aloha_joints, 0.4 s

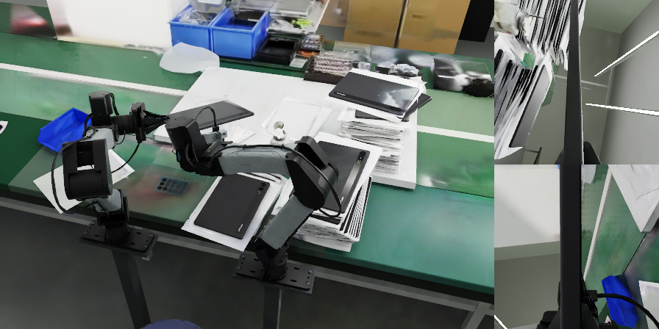R joints 78 67 47 2 49 104, 194 79 273, 86 46 -20, -18 -9 -98, 6. L joints 25 54 29 11 84 -88, 255 165 251, 52 -85 -3, 21 10 97, 5. Camera -739 -362 1007, 74 21 -64, 27 -96 0
[0.439, 0.951, 0.498, 0.196, 1.464, -1.544, 0.05, 1.363, 1.162, 0.819, 0.030, 0.855, 1.813, 0.06]

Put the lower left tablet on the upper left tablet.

[0.437, 0.962, 0.509, 0.265, 1.471, -1.553, 0.26, 1.362, 1.134, 0.829, 0.066, 0.870, 1.780, 0.00]
